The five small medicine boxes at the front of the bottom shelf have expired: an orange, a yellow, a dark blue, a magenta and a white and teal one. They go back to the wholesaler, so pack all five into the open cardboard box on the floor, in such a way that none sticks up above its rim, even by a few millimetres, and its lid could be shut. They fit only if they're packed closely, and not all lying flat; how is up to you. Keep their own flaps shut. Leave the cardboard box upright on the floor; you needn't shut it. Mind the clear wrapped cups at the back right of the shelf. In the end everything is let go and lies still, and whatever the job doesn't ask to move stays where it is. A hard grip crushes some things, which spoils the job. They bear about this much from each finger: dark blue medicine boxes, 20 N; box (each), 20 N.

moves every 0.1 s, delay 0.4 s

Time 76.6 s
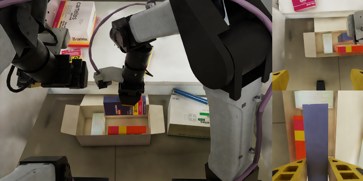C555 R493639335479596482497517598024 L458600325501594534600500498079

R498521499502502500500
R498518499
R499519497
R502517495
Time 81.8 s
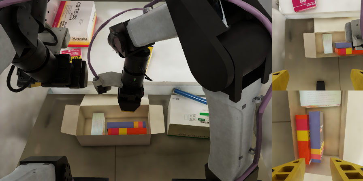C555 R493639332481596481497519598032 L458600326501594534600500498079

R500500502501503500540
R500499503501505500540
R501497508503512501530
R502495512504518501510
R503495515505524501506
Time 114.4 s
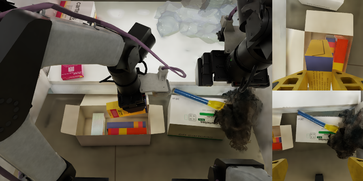C555 R550599325502593536600499497077 L501634331516598512511511401028

R498499497 L493504506509503508500
R498499498 L493502506507502506500
L493501507506500505500
L493501505505500505500
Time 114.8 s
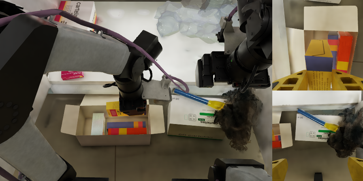C555 R550600324501594535600499498077 L501635331510598518505517402028

L493501504505500504500
L493501504504500504500
L494501503503500503500
L497499503503500502500
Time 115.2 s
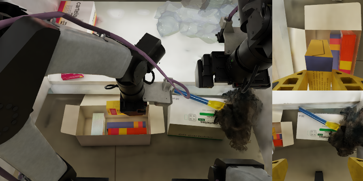C555 R549599324500594534600500499077 L501636331508598521502521402028

L498499502
hold
hold
L501498500
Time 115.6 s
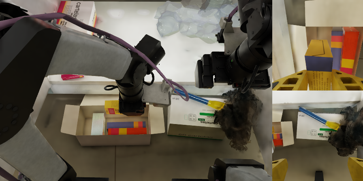C555 R549599324500594533600500499077 L499636332505597523501523403028

hold
hold
hold
hold
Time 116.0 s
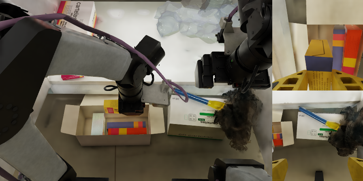C555 R549599324500594533600500499077 L499637332504597524501524403028

hold
L502501501497500499500
L503502502496500499500
L505506505494500498500
L508510507493500497500
L506518507494500498500
L505523506496500498500
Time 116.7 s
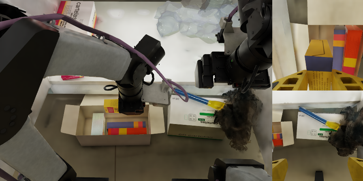C555 R549599324500594533600500499077 L499636332505597524501524403028

L505525505
L504528504
L501532501
L499532500
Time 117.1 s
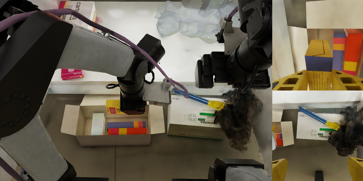C555 R549599324500594533600500499077 L500639334506598520501520402028

L500526501
L501522502
L501519502499499499500
L500519500
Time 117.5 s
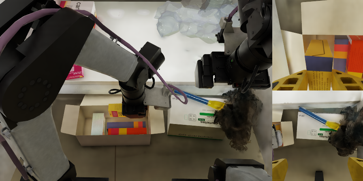C555 R549599324500594533600500499077 L501646334506598520501520402028

L499519498497499500500
L498518498497499500500
L498514498497499500500
L498514497497499500500
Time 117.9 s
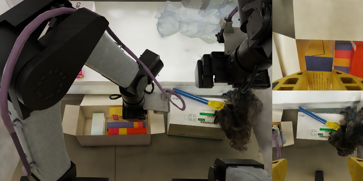C555 R549599324500594533600500499077 L501651334507598521501521402028

L498515497497499500500
L497516496497499500500
L497514496496499501500
L497511496497499500500
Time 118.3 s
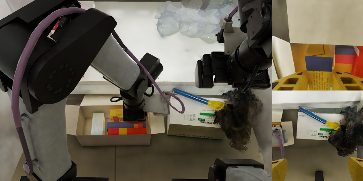C555 R549599324500594533600500499077 L501654334507598520501520402028

L498509498497499500500
L498508498497499500500
L498508497497499500500
L498508497497499500500
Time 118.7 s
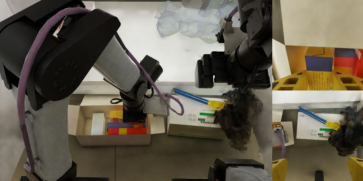C555 R549599324500594534600500499077 L501656334507598520501520402028

L498507497497499500500
L499504499
hold
hold
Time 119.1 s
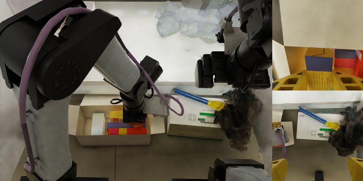C555 R549599324500594534600500499077 L501657334507598520501520402028

hold
hold
L500500500500500500514
L500500500500500500507
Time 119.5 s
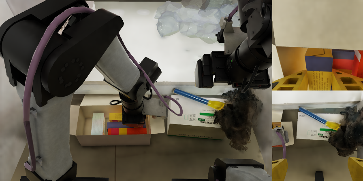C555 R549599324500594534600500499077 L500658333507598518501518402028

hold
L499501498
hold
hold
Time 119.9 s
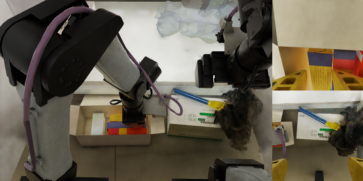C555 R549599324500594534600500499077 L500658334507598518502518402038

hold
hold
hold
L500497499
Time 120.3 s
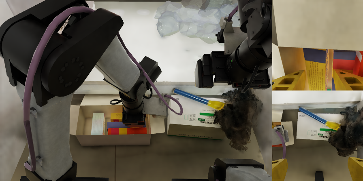C555 R549599324500594534600500499077 L500658334507598518502518402035

L500493499
L500483498
L500472497
L500455494
L502442494
L503445495
L501455494
L498474494
L497486494
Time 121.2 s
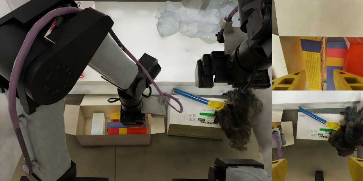C555 R549599324500594534600500499077 L500649332506598517501517401035

L499490497
L502490501
L503489504
L503489505503499499500
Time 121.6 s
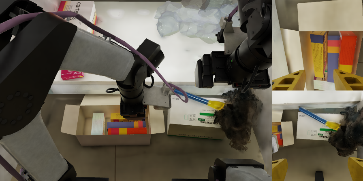C555 R549599324500594534600500499077 L500641330506598516501516401035

L504490505503499499500
L503492504
L501496503
hold
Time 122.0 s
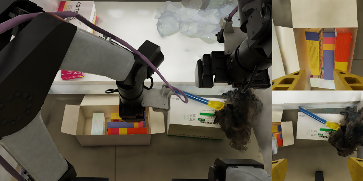C555 R549599324500594534600500499077 L499641329506599515501515401035

hold
hold
hold
hold
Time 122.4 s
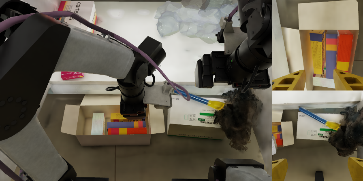C555 R549599324500594534600500499077 L500638330506598518502517402035

L497500503501498499540
L495499505501495498540
L489497510502489497529
L484496515503483496508
L480496519504479495505
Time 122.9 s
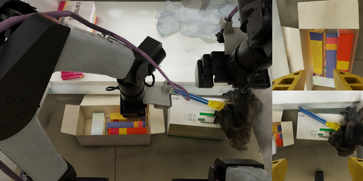C555 R549599324500594534600500499077 L500638330506598518502518402044

L479496520505477494500
L478496520505476494500
L477497519505475494500
L477498519505475494500
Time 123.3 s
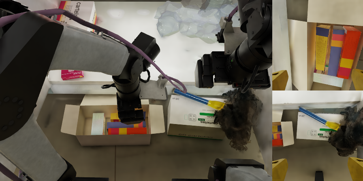C555 R549599324500594534600500499077 L496637334506598521516519403082

L477498519505474494500
L477498519505474494500
L477497520505474494500
L477496521506474494500
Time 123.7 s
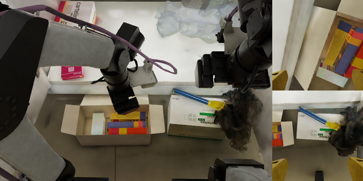C555 R549599324500594534600500499077 L490634341506596526537522410082

L477495523507474493500
L478493525507474493500
L478492527508474493500
L479492528508474494500
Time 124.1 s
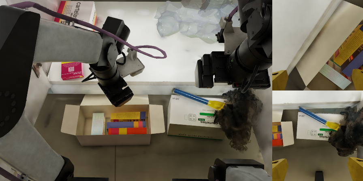C555 R549599324500594534600500499077 L482633347503595531563522426082

L478493528508474494500
L477496527506474494500
L476498526506474494500
L477499526505474494500
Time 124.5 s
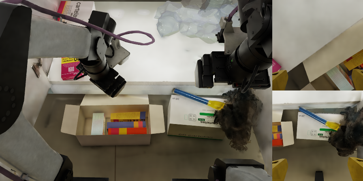C555 R549599324500594534600500499077 L475631352500593536580522443082

L477499525506474495500
L476498526506473495500
L475498525506473495500
L474499525505474495500
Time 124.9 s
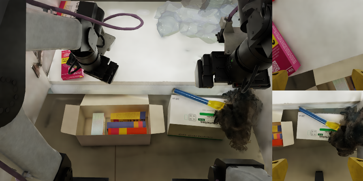C555 R549599324500594534600500499077 L468629359495591541592520467082

L474500525505475495500
L473504522504479496500
L475508518502484497500
L479510514501490499500
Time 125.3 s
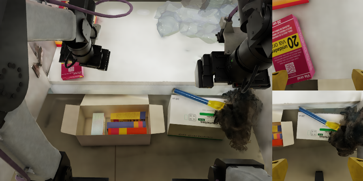C555 R549599324500594534600500499077 L461626367489589544599515496082

L483510513501494500500
L486509511501497500500
L488509511
L489508511
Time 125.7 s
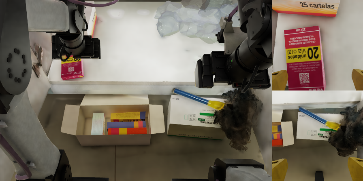C555 R549599324500594534600500499077 L453626373484589544598510514082

L491509512
L492509512
L492509511
L493509510
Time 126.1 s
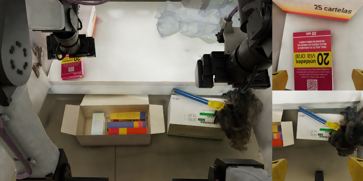C555 R549599324500594534600500499077 L450627374483589543598510518082

L495507508
L498507508
L499506507
L499506507
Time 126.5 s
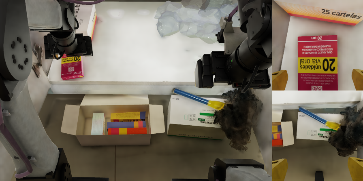C555 R549599324500594534600500498077 L447628375482589543598510519082

L499506506
L499507506
L499506505
L499504503
L500501502
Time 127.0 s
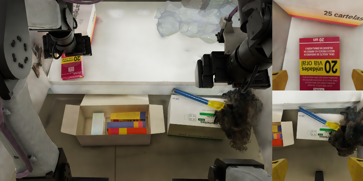C555 R549599324500594534600500498077 L447628376483588543598510519082

hold
hold
hold
hold
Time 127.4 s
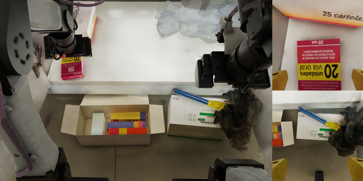C555 R549599324500594534600500498077 L447630377483588543598510517082

hold
L500501500
L499503500
L498506502
L497508504500499500500
L496511505
L497511505
L497508505
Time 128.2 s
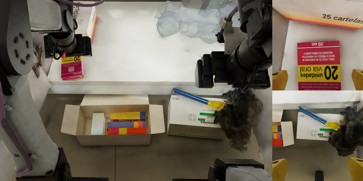C555 R549599324500594534600500498077 L447630378483588544598510517082

L498507505
L498508504
L499509503
L499509501
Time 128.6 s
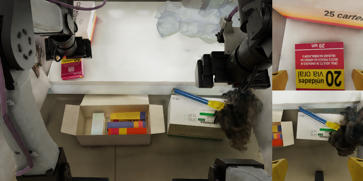C555 R549599324500594534600500498077 L446634379483589543598510518082

L499508500
L499506499
L499506498
L499506497
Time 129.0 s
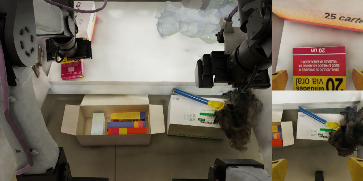C555 R549599324500594534600500498077 L445636380483588544598510518082

L499506496
L499506496
L499505496
L500505495
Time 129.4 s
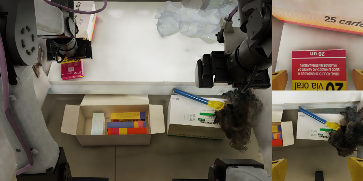C555 R549599324500594534600500498077 L445636381483588545598510518082

L500505495
L501504496
L500502498
hold
hold
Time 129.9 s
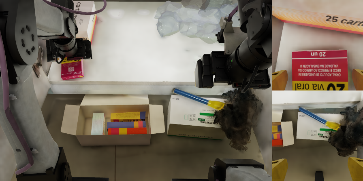C555 R549599324500594534600500498077 L445636380483588545598510518082

hold
L500500500500499500495
L500500500500499500495
L500500500500499500495
L500500500500499500495
L500500500500499500495
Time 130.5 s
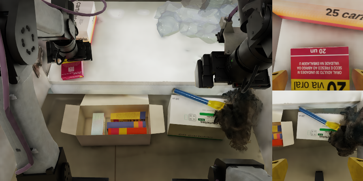C555 R549599324500594534600500498077 L445637380483588544598510518081

L500500500500499500495
L500500500500499500495
L500500500500499500495
hold
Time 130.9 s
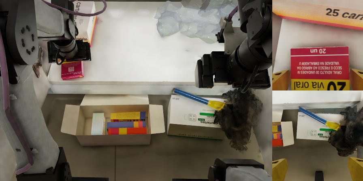C555 R549599324500594534600500498077 L445637380483588544598510518074

hold
hold
hold
hold
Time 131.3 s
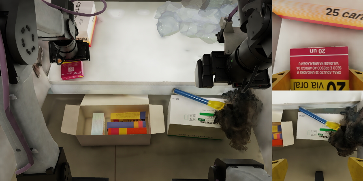C555 R549599324500594534600500498077 L445637380483588544598510518068

hold
hold
hold
L502495498
